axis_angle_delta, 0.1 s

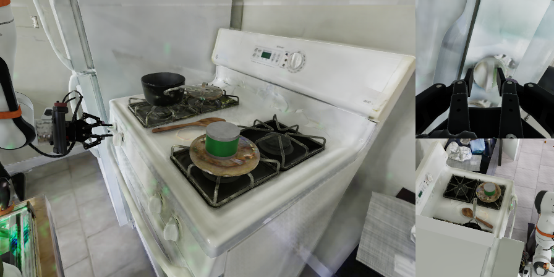R 356 413 -64, 97 -5 -25, 25 30 92, 37. Camera 231 -366 354, 53 66 -53, 80 -60 4

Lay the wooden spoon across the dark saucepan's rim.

position: -0.1 0.0 0.4; rotation: 0.68 -0.31 0.67 0.3
